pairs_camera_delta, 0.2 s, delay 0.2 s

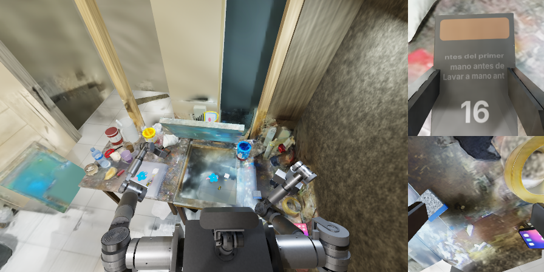R 506 353 1114, 5 66 75, 73 49 -48, 80. L -344 146 1467, 32 23 92, 82 42 -39, 46. Camera 1243, -3 -66 -75

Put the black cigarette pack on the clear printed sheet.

R: position x=+0 y=+0 z=+0 rotation rx=+0.0 ry=-0.1 rz=+0.0 | L: position x=+1 y=-4 z=-3 rotation rx=+0.3 ry=+0.4 rz=+0.0 grip=-3
